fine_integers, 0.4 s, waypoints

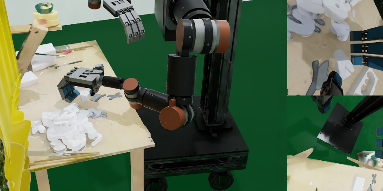R 281 -170 148, -5 -13 -99, -9 -99 13, 139, tips -101 -33 150, -163 -199 128, -133 -217 127, -103 -233 125. L 526 212 15, 4 0 -100, 100 -1 4, 40, tips -101 63 137, -100 117 136, -73 132 134, -44 142 127. Base. Camera 475 1849 1107, -11 -82 -56, -99 13 0
28114,-16986,14784,30048,-1464,-676,13933,-10150,-3313,14957,-16271,-19898,12814,-13297,-21651,12653,-10301,-23332,12512,52622,21188,1488,22164,21874,357,3973,-10114,6311,13699,-10029,11715,13608,-7294,13156,13383,-4357,14172,12692,0,0,0

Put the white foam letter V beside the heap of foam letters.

28114,-16986,14787,30039,-1442,-666,14152,-10163,-3370,14945,-16311,-19948,12777,-13251,-21587,12697,-10258,-23269,12552,52755,21181,1281,22174,21854,381,2211,-9973,6579,13542,-9581,10999,13237,-6248,11320,12210,-3472,12456,11360,0,7,1
